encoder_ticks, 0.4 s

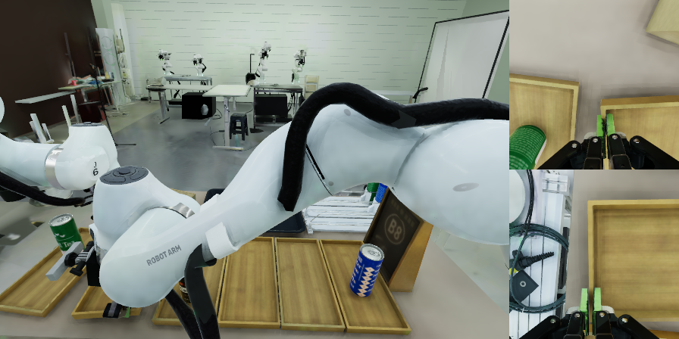R joints 36 34 38 -99 -22 136 -12, 235 261 46, -2 20 -98, 100 9 0, 6. L joints 6 -5 -7 -141 -3 137 -6, 470 397 44, 0 0 -100, 10 -100 0, 6. Camera -85 -19 558, 90 1 -44, 2 -100 2
2456,2433,2480,927,1801,3591,1906,6,2113,1992,1964,441,2019,3603,1982,6

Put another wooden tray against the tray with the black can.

2453,2430,2482,925,1804,3591,1905,0,2112,1990,1964,443,2018,3596,1982,0
